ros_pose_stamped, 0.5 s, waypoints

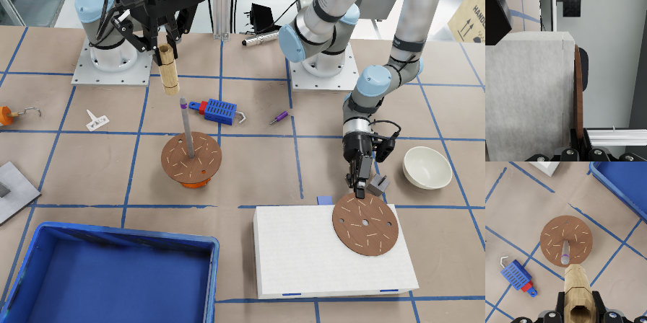R 443 -91 428, 1 0 -100, 58 -82 1, 29. L 559 357 96, 99 -17 0, 0 0 100, 6. Camera 878 10 813, -50 6 -86, 2 100 6
right_pose: {position: {x: 0.4435, y: -0.0910, z: 0.4283}, orientation: {x: 0.953, y: 0.302, z: 0.007, w: 0.001}}
right_gripper: {position: 0.0286}
left_pose: {position: {x: 0.5587, y: 0.3566, z: 0.0962}, orientation: {x: 0.541, y: 0.455, z: 0.457, w: 0.539}}
left_gripper: {position: 0.0059}

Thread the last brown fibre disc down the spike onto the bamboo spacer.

right_pose: {position: {x: 0.4455, y: -0.0715, z: 0.4090}, orientation: {x: 0.953, y: 0.302, z: 0.007, w: 0.002}}
right_gripper: {position: 0.0004}
left_pose: {position: {x: 0.5589, y: 0.3565, z: 0.1253}, orientation: {x: 0.542, y: 0.453, z: 0.456, w: 0.541}}
left_gripper: {position: 0.0000}
